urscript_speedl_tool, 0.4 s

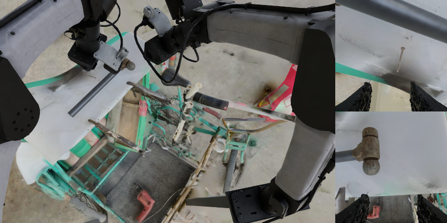R -2 478 414, -51 81 29, 65 15 74, 49. L -189 505 384, -23 97 11, -27 4 -96, 40. Camera 564, 9 90 42, 100 -9 0

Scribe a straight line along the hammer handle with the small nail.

speedl(in_tool([-0.005, -0.001, 0.001, 0.01, -0.01, 0.01]), a=5) # right
rq_move(120) # right
speedl(in_tool([0.011, -0.006, 0.028, 0.06, -0.02, 0.05]), a=5) # left
rq_move(145) # left
